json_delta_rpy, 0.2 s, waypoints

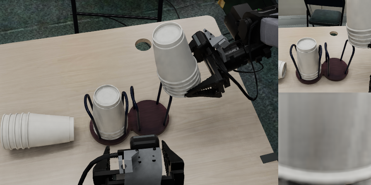R 350 -107 173, -10 95 -30, 99 9 -6, 87. L 156 38 262, 95 -10 -28, -10 -100 0, 94. Camera -94 82 819, 55 -11 -83, -19 -98 0

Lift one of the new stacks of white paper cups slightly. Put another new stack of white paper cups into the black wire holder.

{"right": {"position": {"x": 5.5, "y": 26.5, "z": 31.3}, "rotation": {"roll": 12.5, "pitch": -3.3, "yaw": 0.2}, "grip": 0.90}, "left": {"rotation": {"roll": 0.1, "pitch": 0.0, "yaw": 0.0}}}
